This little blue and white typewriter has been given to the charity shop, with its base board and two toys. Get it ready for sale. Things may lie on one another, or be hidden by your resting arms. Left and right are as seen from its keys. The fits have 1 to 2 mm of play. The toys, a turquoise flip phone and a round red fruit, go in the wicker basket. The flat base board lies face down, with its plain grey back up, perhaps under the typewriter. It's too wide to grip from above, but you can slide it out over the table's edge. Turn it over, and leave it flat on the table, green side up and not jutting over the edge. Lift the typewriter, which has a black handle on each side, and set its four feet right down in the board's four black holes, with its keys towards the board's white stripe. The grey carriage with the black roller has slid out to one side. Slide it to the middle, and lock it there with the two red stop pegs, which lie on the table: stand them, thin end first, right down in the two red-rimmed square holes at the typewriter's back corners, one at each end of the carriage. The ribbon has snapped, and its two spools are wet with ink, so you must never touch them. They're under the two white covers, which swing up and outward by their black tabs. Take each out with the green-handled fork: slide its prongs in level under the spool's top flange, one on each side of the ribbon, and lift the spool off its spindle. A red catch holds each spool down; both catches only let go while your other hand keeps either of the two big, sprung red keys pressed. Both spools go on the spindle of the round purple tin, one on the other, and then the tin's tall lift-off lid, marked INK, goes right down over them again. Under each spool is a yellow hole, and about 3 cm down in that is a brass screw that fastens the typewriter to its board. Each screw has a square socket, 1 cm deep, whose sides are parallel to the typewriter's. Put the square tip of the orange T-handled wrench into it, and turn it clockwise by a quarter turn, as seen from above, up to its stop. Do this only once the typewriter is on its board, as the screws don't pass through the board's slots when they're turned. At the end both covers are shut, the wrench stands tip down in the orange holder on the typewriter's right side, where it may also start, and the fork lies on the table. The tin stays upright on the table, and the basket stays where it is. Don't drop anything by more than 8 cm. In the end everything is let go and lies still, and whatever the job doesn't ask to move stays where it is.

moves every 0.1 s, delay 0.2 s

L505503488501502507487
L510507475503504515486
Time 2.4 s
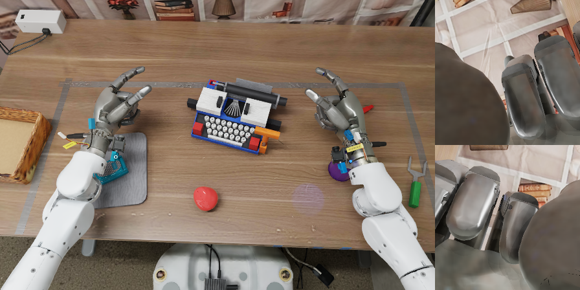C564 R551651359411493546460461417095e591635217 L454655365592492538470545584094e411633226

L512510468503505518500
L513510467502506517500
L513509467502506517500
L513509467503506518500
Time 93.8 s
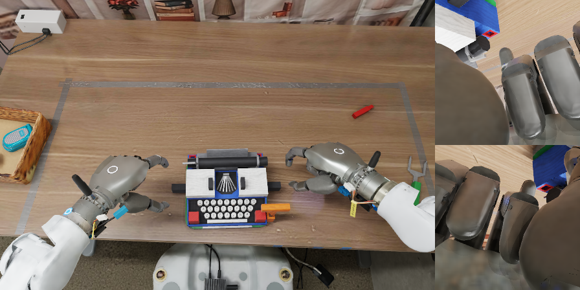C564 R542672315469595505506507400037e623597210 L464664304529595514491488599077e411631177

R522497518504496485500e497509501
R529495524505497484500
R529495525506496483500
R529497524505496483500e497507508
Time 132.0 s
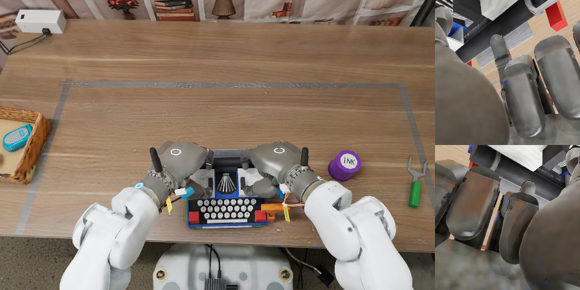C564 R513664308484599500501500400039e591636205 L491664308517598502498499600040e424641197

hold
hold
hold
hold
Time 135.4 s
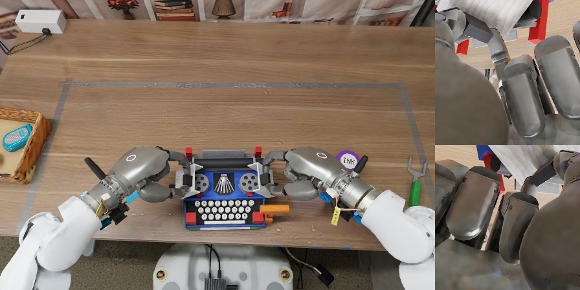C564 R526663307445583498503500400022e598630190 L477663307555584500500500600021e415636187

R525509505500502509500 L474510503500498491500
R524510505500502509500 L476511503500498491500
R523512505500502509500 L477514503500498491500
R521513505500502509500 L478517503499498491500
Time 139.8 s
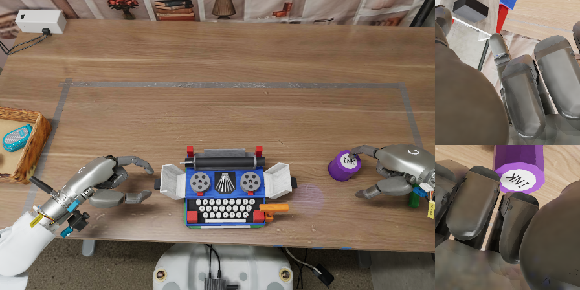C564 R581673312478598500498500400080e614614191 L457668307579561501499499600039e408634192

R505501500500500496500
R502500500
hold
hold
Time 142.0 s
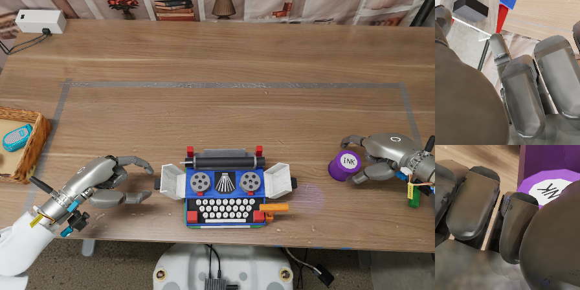C564 R581684324483599501498501400080e612618204 L457668307579561501499499600039e408634192

R498501501500500500480
R498500501500500500494
hold
hold
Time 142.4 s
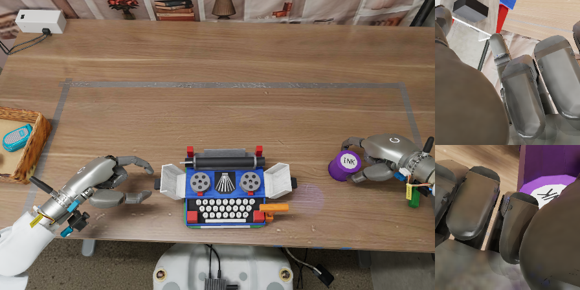C564 R581685324483599501498500400062e612618204 L457668307579561501499499600039e408634192

hold
hold
R500500500500500500481
R500500500500500500481
R500500500500500500488
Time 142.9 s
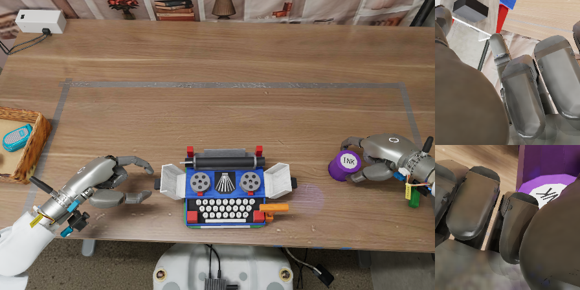C564 R581685324483599501498500400058e612618204 L457668307579561501499499600039e408634192

R500500500500500500489
R500500500500500500489
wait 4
R500495500
R500489500
R501482500
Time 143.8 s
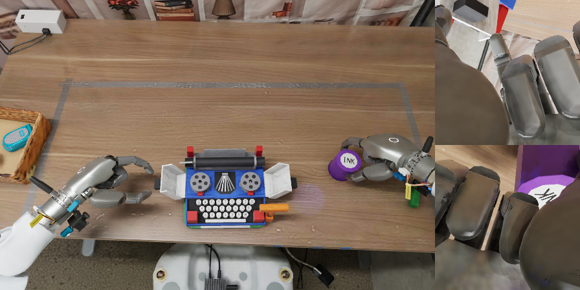C564 R580684324483599500498500400058e612618204 L457668307579561501499499600039e408634192

R502478501
R502474501
R502471501
R503473512
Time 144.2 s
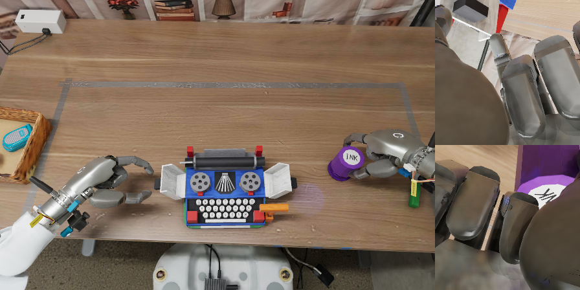C564 R580677324483598500498500400058e614616204 L457668307579561501499499600039e408634192

R504477523502500499490
R504485534
R503494537502500499490
R502498528
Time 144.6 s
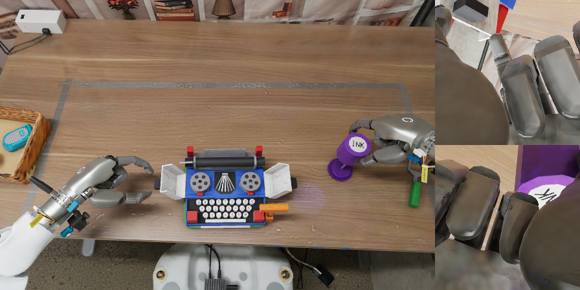C564 R581668331484599502498501400058e614615209 L457668307579561501499499600039e408634192

R501500529501500499490
R502502534501500499490
R501501530
R502506528502500499490
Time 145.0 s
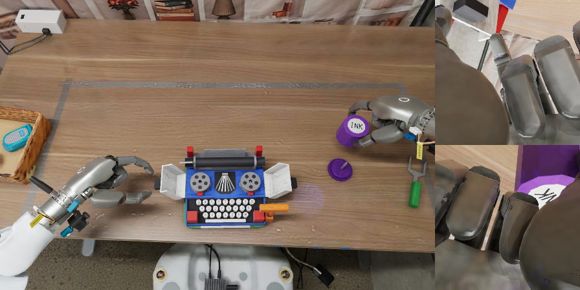C564 R582669343486599503498502400058e612615220 L457668307579561501499499600039e408634192

R502514528
R500511517
R500513509
R501517506
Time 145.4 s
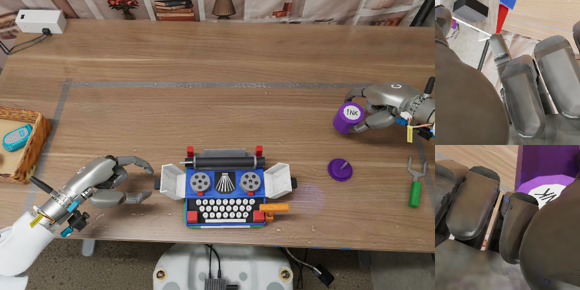C564 R583673353487599504498504400058e609616229 L457668307579561501499499600039e408634192

R501520503
R500513502
R500509502
R500509501
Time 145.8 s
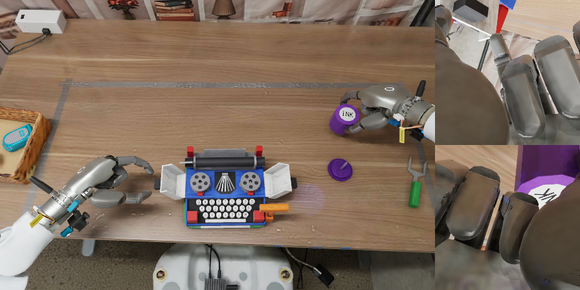C564 R583679354487599504498504400058e607617232 L457668307579561501499499600039e408634192

R500510500
R500509500
R500507500
R501507500
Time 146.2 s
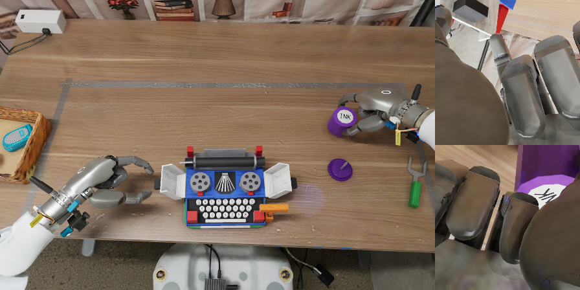C564 R583683355487599504498504400058e606617233 L457668307579561501499499600039e408634192

R501508500
R500506500
R500502500
hold
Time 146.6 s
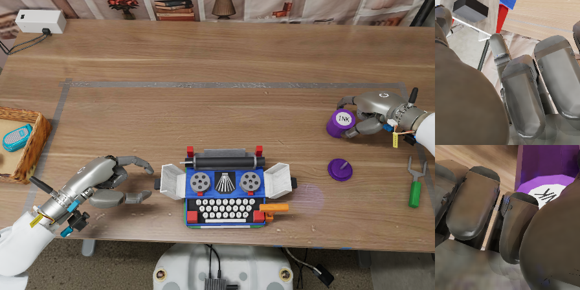C564 R583685355486599504498504400058e605618234 L457668307579561501499499600039e408634192

hold
hold
R500501499500500500522
R500501499500500500522
R500501500500500500512
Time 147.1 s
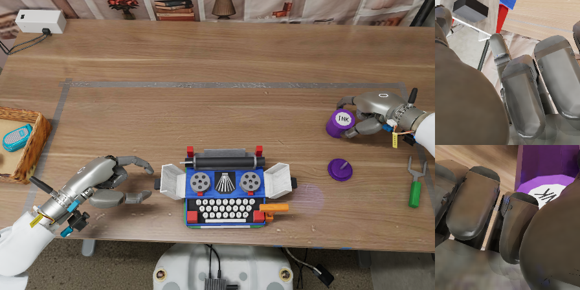C564 R583685355486599504498504400061e605618234 L457668307579561501499499600039e408634192

hold
hold
hold
hold
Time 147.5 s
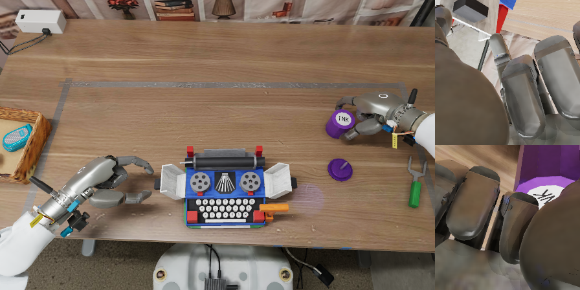C564 R583686355486599504498504400073e605618234 L457668307579561501499499600039e408634192

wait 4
R502486498501499499500
R503472496
R509472492504496495463
R514480487505494492463
R518492478505491490488
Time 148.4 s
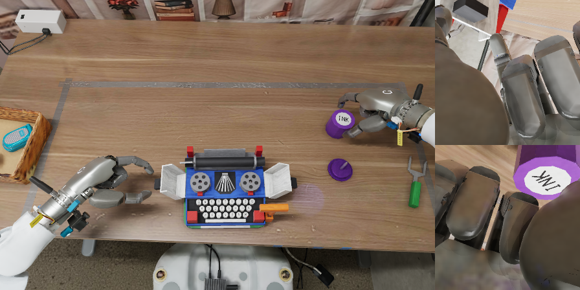C564 R584677354489599507501507400053e608616231 L457668307579561501499499600039e408634192

R520498475507489489500
R522502472507488488500
R522503471507488488500
R522502472507488488500
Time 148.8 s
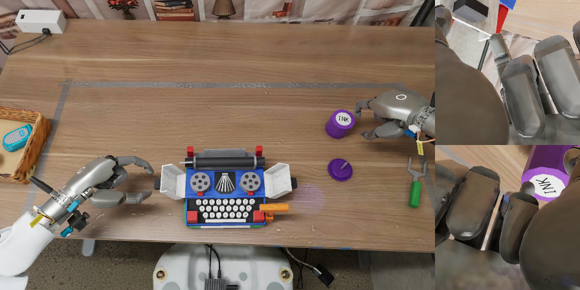C564 R592675345503599516518515403036e615610223 L457668307579561501499499600039e408634192

R522502471506488487500
R522501471506488487500
R521501471507488488500
R521502471507489488500
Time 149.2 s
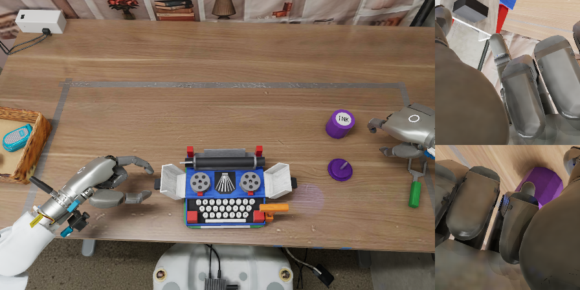C564 R600675335517594529538521410036e621603214 L457668307579561501499499600039e408634192

R521503470507489488500
R521502471507488488500e503495473
R522502471506489488500e500500472
R521498473507489489500
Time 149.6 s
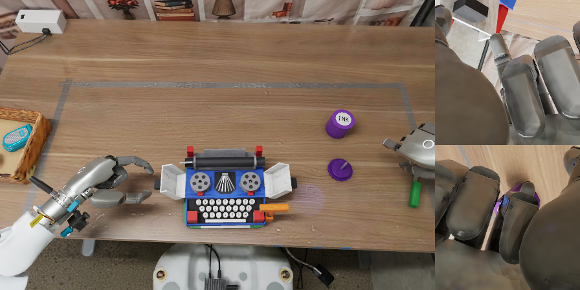C564 R609676324528586543558521421036e624596204 L457668307579561501499499600040e408634192

R521497474508489488500
R522499473508489488500
R521500472507489489500
R521500473507489488500
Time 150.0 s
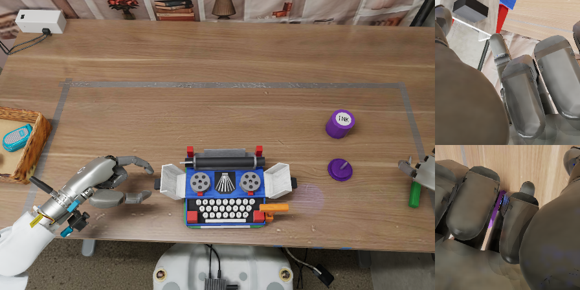C564 R618676313533575557573518434036e624595194 L457668307579561501499499600040e408634192

R520501475507489488500
R511501484504494494500
R509505488504494494500
R511508489506492492500
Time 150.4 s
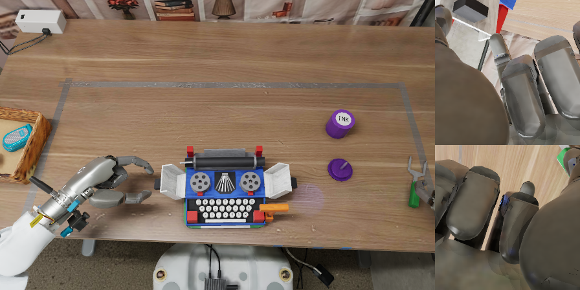C564 R625676304535565568584511447036e623593185 L457668307579561501499499600040e408634192

R511511487504494493500
R507512489503495495500
R504510494503495496500
R503511495502497497500
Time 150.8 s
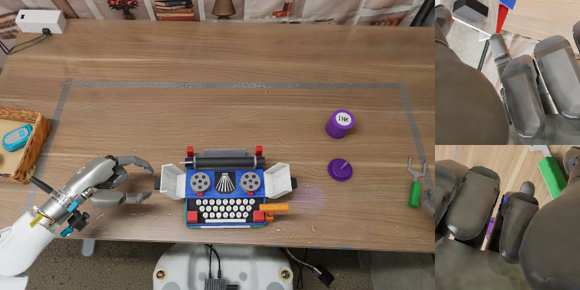C564 R628679301533556576590506456037e623594183 L457668307579561501499499600040e408634192

R502508497502498497500
R502507497502497497500
R502507497502497497500
R502507497501498497500e502496504
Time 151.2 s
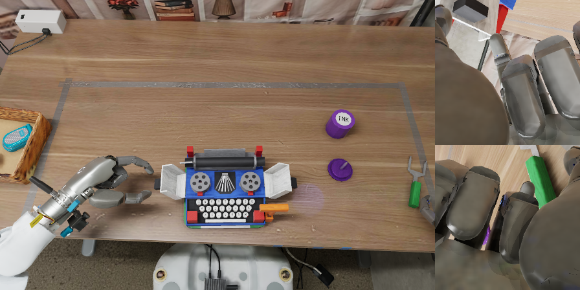C564 R629683299532552579592502461037e622595183 L457668307579561501499499600040e408634192

R501505498501498498500e503494504
R501504498
R501503497
hold
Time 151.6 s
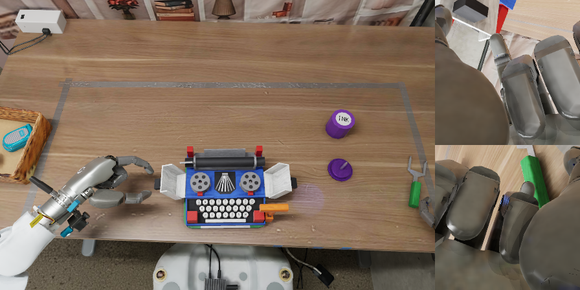C564 R630684298532550581593500463037e623594183 L457668307579561501499499600040e408634192

hold
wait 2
R492502513
R485503522
R484502520
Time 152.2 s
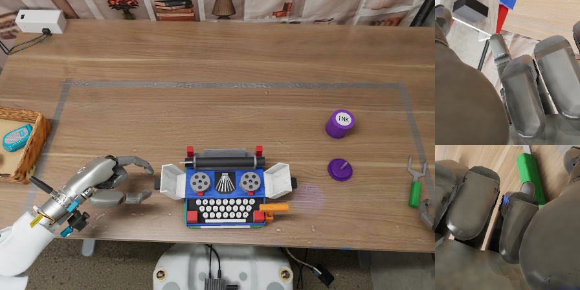C564 R629685299532550580593500463037e623594185 L457668307579561501499499600040e408634192

R486505516
R488507514500501500500
R490506513
R491504509
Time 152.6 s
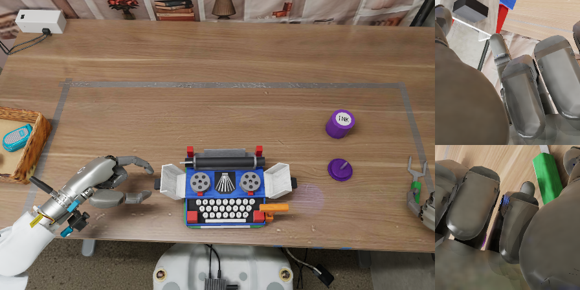C564 R625687307533549581593500462037e623596189 L457668307579561501499499600040e408634192

R495506505
R497508502
R499509501
R499508502
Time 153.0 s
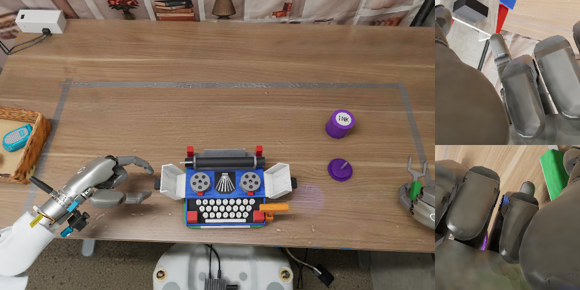C564 R622689309533550581593500463037e623598192 L457668307579561501499499600040e408634192

R499508502e496511501
R499505501e496509500
R499503501500500501482
R500503501500500501482
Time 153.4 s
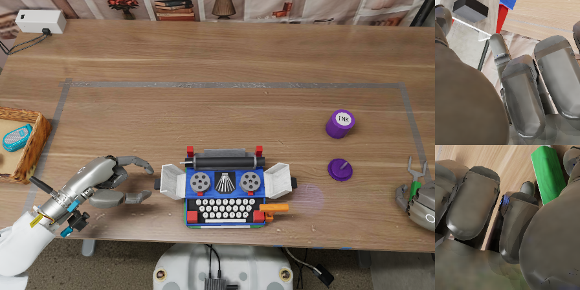C564 R622692309533550580593500462037e622600192 L457668307579561501499499600040e408634192

R500503500500500500494
hold
R499500501500500500481
R499501501500500500481
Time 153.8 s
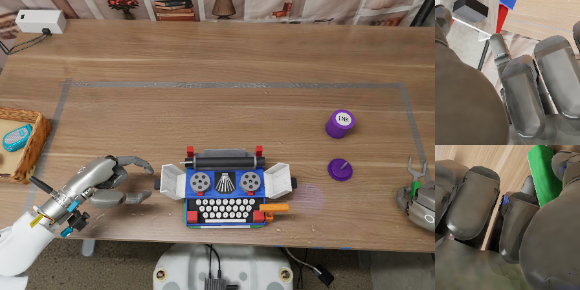C564 R622692309532550581593500463019e621601193 L457668307579561501499499600040e408634192

R499501500500500500489
R500500500500500500489
R500500500500500500489
hold
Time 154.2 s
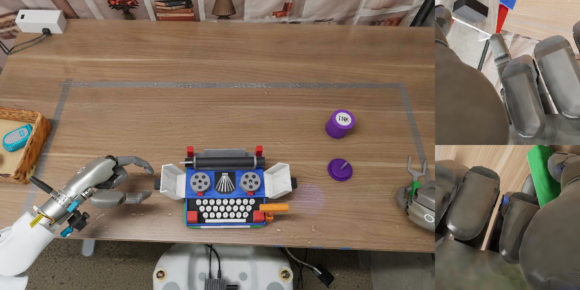C564 R622693310532550581593500463014e622600192 L457668307579561501499499600040e407633191

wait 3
R499483500 L509483492497504504519
R497465499 L519467483493509508519
R494457500 L525466478495510508508
R492459499 L526479476496509507500
R491466497 L524489477495507506500
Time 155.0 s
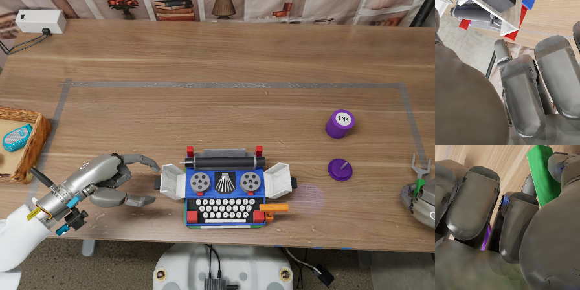C564 R621682309532550580593501462014e623596189 L462659302574567490507507600057e404631189

R489466498 L524494478496507506500
R486465497 L526499476496508505500
R484463497501498500490 L528502475495508505500
R490475499 L518501484497505504500
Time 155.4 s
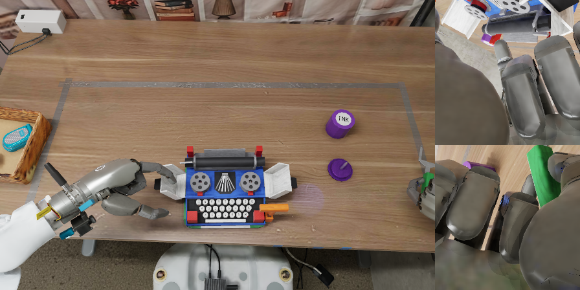C564 R616670308532550580593500462014e624591184 L472657293567571478516515598057e402628186

R485479499 L517507484497505504500
R476479497 L520516481495507506500
R473476498 L522516480495508505500
R470483499501498500490 L513506490498504503500
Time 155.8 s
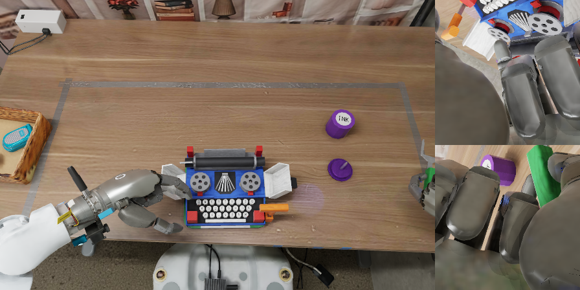C564 R610660307532550581593500463014e623588180 L479661285559574468523522595057e401628187

R466491500 L504501497
R461495499
R460497498
R459498498501498500490
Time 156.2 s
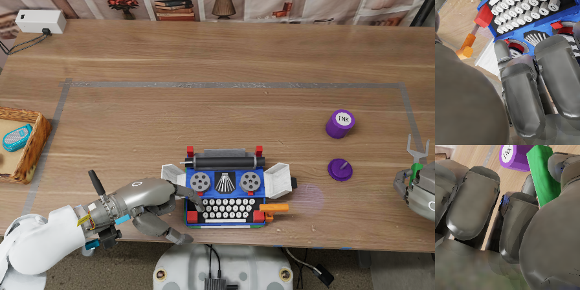C564 R598656307531549581593500464014e623588178 L482663283556575465525525594057e401628188

R459499499
R470500499
R470500499
R467500499
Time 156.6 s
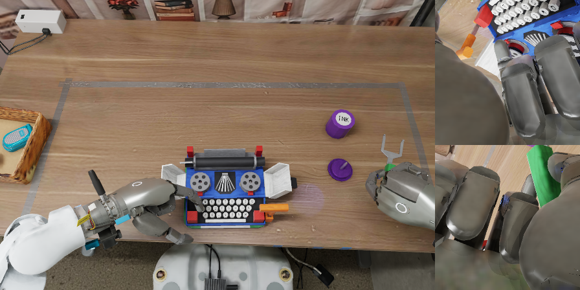C564 R584655306530548582594500465014e623589179 L482663283556575465525525594057e400628188

R459499497500497501490
R471500498
R472500497
R467499495
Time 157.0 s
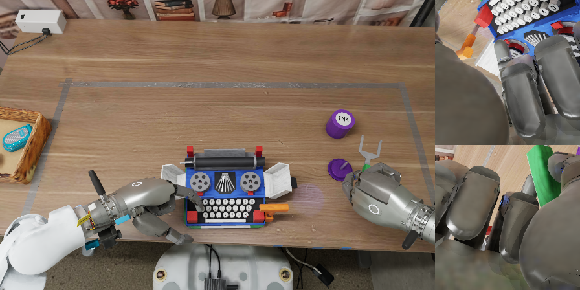C564 R572656306529549582594501466014e624589182 L482663283556575465525525594057e400628188

R458499493
R471499495501498500490
R472499493
R468500492e499509510
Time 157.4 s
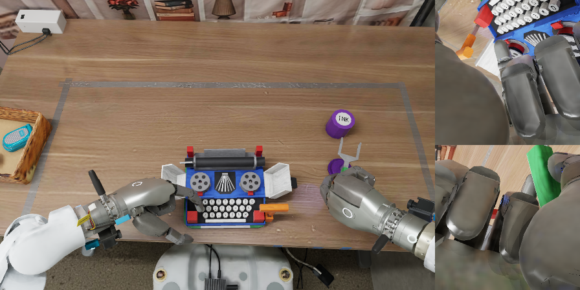C564 R560655304529548583594501467014e624590186 L482663283556575465525525594057e400628188

R459500489e499511514
R470499493
R470499492500497501490
R468499491
